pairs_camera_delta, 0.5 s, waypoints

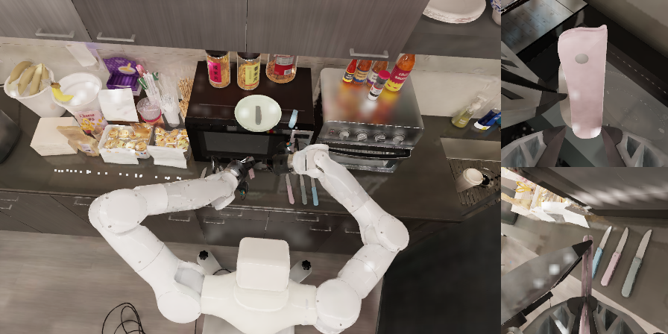R 20 1 1127, -79 8 60, 61 17 78, 1. L -10 -28 1150, 38 -41 83, -77 36 52, 26. Camera 1216, 2 -50 -87

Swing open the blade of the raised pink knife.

R: position x=+0 y=-1 z=+0 rotation rx=+0.0 ry=-0.1 rz=+0.2 grip=-1 | L: position x=+0 y=-2 z=+1 rotation rx=-14.5 ry=+6.8 rz=+10.3 grip=-1
